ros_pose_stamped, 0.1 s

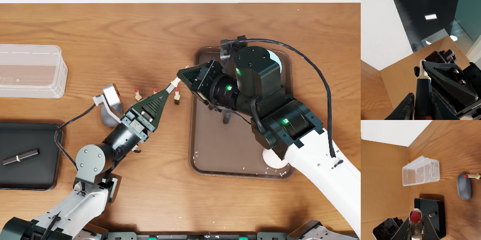R 334 35 312, 52 74 -42, -6 -46 -89, 9. L 298 77 293, 67 -68 30, -47 -8 88, 14. Camera 26 42 908, 34 0 -94, 0 -100 0
right_pose: {position: {x: 0.3342, y: 0.0346, z: 0.3124}, orientation: {x: -0.827, y: 0.166, z: -0.213, w: 0.493}}
right_gripper: {position: 0.0091}
left_pose: {position: {x: 0.2980, y: 0.0770, z: 0.2931}, orientation: {x: 0.582, y: 0.110, z: 0.449, w: 0.669}}
left_gripper: {position: 0.0141}

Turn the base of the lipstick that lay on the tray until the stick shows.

right_pose: {position: {x: 0.3343, y: 0.0346, z: 0.3124}, orientation: {x: -0.828, y: 0.165, z: -0.213, w: 0.492}}
right_gripper: {position: 0.0012}
left_pose: {position: {x: 0.2970, y: 0.0762, z: 0.2921}, orientation: {x: 0.588, y: -0.064, z: 0.625, w: 0.509}}
left_gripper: {position: 0.0000}
